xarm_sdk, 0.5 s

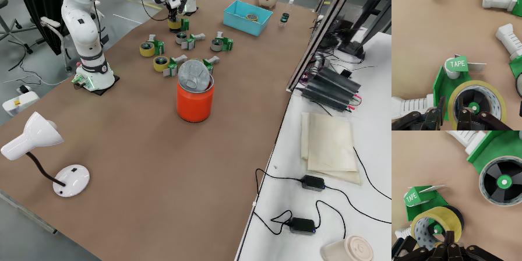R 94 134 117, -7 38 -92, 16 -91 -39, 0. L 46 227 109, 44 23 -87, 51 -86 2, 21. Camera 850 -1141 863, -22 54 -81, 89 45 6
right.set_servo_cartesian([93.9, 134.3, 117.2, -157.1, 0.3, 9.9])
right.set_gripper_position(0)
left.set_servo_cartesian([46.1, 226.6, 109.5, 178.4, -30.1, 31.2])
left.set_gripper_position(206)

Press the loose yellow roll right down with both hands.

right.set_servo_cartesian([85.1, 154.1, 100.6, -157.1, 0.1, 9.9])
right.set_gripper_position(2)
left.set_servo_cartesian([45.2, 227.8, 105.3, 176.4, -30.1, 31.7])
left.set_gripper_position(3)
